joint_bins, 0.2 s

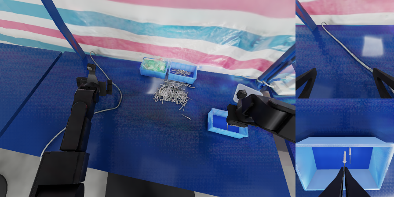R joints -23 56 59 -109 -77 -60 58, 409 -332 53, 2 -1 -100, -27 -96 1, 3. L joints 7 -7 -1 86 0 -1 -34, 616 252 77, 85 5 -52, -1 -99 -13, 99. Torso joints 40. Base. Camera 221 23 584, 50 -1 -86, -1 -100 1

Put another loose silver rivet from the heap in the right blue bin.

131 125 128 132 128 131 125 0 128 128 128 128 128 128 128 253 128 128 128 128
